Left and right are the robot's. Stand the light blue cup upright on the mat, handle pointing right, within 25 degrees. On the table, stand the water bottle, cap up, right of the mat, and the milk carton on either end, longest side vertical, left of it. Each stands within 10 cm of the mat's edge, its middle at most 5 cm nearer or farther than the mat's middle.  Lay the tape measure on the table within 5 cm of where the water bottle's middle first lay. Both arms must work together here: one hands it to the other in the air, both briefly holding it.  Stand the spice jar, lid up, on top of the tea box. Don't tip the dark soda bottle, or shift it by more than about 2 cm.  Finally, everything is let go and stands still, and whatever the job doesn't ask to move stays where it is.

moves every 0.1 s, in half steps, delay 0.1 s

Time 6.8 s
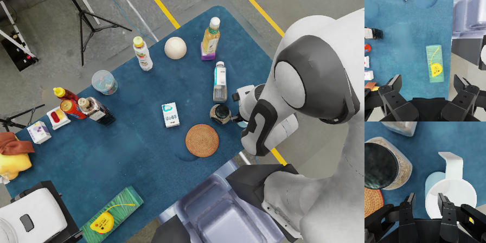C577 R564725300506600501596494526038e558561286 L438620224501600501559501419085e506537127

hold
hold
hold
hold
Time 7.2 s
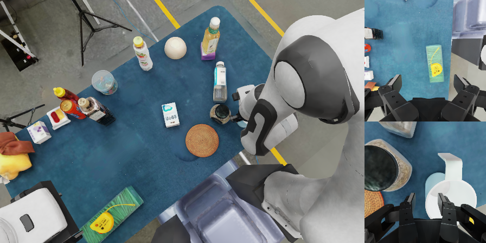C577 R564725301506600501597494525038e558562286 L438620224501600501559501419085e506537127

R498500499500500500462
R498500499500500500462
R498500499501500498466
R500500500501500498475
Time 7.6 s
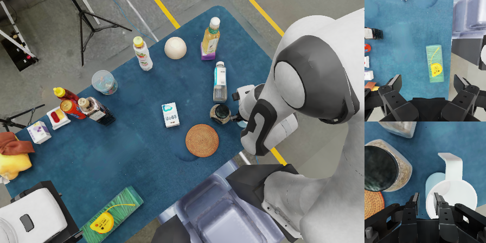C577 R564725301506600501597494525020e558562286 L438620224501600501559501419085e506537127

R500500500501500498485
R501500498500500500494
R501500498500500500494
R501500498500500500494
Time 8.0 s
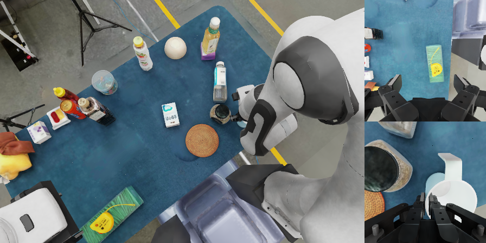C577 R564725301506600501597494524006e558562285 L438620224501600501559501419085e506537127

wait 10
R501484498
R501466498
R497436498500504500494
R491406496500510500494
R477374491500526500494
R465352484497538500494
R452342477499548502494
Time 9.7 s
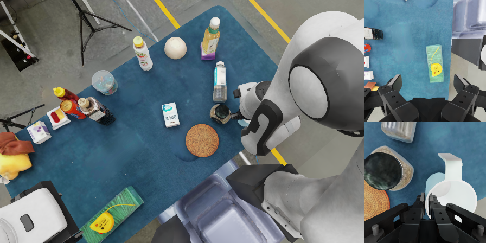C577 R562717301506600502598494517006e561553278 L438620224501600501559501419085e506537127

R441340469498552503494
R429350461498554503494
R424358455498554503494
R423384453498550503494
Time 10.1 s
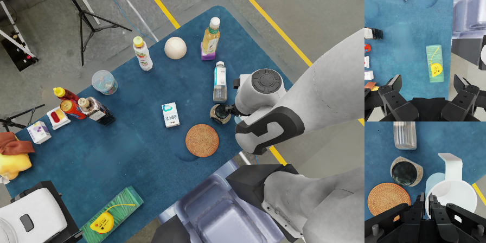C577 R553699300507600501599494491006e569537258 L438620224501600501559501419085e506537127

R423404453498546503494
R438430460498538503494
R435456460497536500494
R429478461496538499494
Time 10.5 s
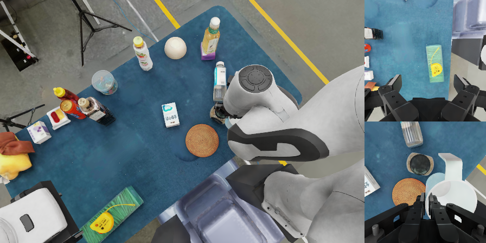C577 R541687295505600500595496469006e576531245 L438620224501600501559501419085e506537127

R442488468496530499494
R437508474496532499494
R436528478497534498494
R439538482495534496494
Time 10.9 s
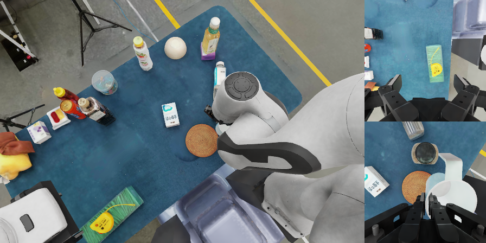C577 R532686290504600499588496453006e574531243 L438620224501600501559501419085e506537127

R436556486497534498494
R435570490498536499494
R441572492498534499494
R446582493498536499494
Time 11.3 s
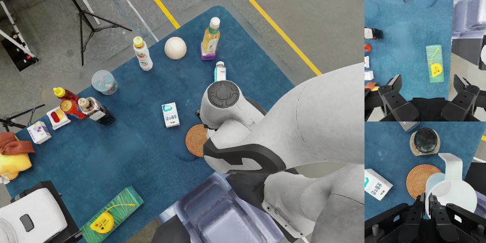C577 R524693286504600498579495439006e564535248 L438620224501600501559501419085e506537127

R449584495498536499494
R452582497497534500494
R463560500497524500494
R469552502497518500494
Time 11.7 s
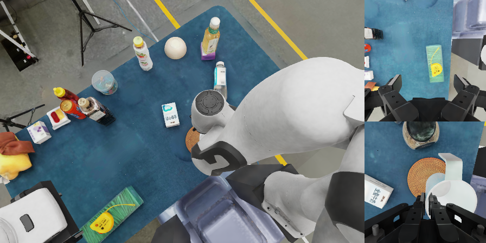C577 R518705284505600497567494426006e552542254 L438620224501600501559501419085e506537127

R472542504499516502494
R475538504499514502494
R476532502499512502494
R478528504499510502494
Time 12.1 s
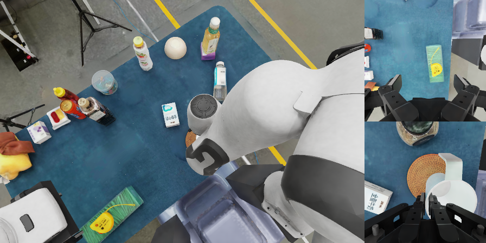C577 R516712284505600496561494421006e545548258 L438620224501600501559501419085e506537127

R478522504498508503494
R480518503498506503494
R483516503498506503494
R485516504
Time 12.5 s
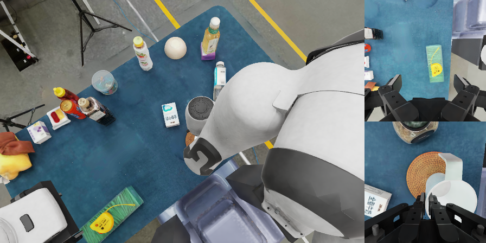C577 R515716284505600496559493419006e542552260 L438620224501600501559501419085e506537127

R486514505
R485508507
R485502507
R485498507
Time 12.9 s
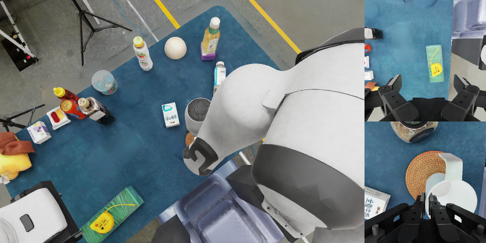C577 R515718283506600496558493419006e540554261 L438620224501600501559501419085e506537127

R485496507
R486494505
R489494505
R495496504
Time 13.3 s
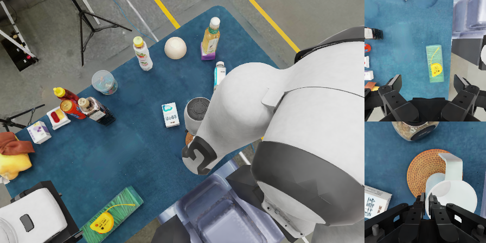C577 R514718284504600495557494418006e540554262 L438620224501600501559501419085e506537127

hold
hold
hold
hold
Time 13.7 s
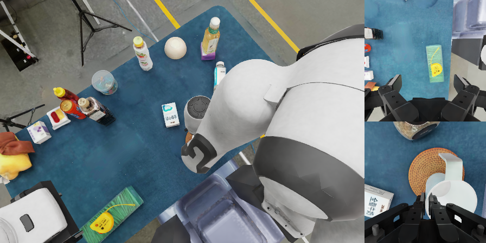C577 R513718284503600495556494418006e541554263 L438620224501600501559501419085e506537127

hold
hold
hold
hold
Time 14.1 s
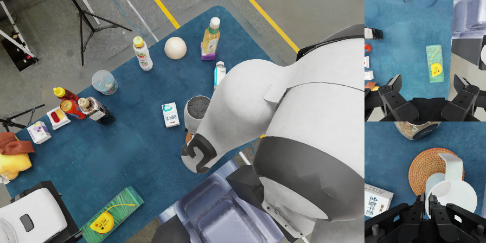C577 R513718284503600495557494418006e541554263 L438620224501600501559501419085e506537127

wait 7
R499502502
R499508502
R499512502
R498518503
R496524502
R495526504
R495532504
R494536505
